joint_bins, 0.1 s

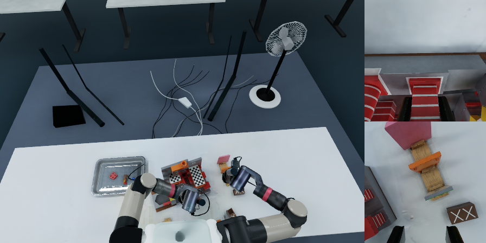R joints -24 -77 18 -125 -53 70 -26, 342 -317 167, 34 0 -94, -23 -97 -8, 46. L joints -96 15 -99 -90 50 78 141, 302 -43 63, 37 10 -92, -27 96 0, 26. Camera -96 -14 1426, 57 -3 -82, -8 -100 -2

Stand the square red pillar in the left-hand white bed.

128 128 128 128 128 128 128 245 128 128 128 128 128 128 128 206
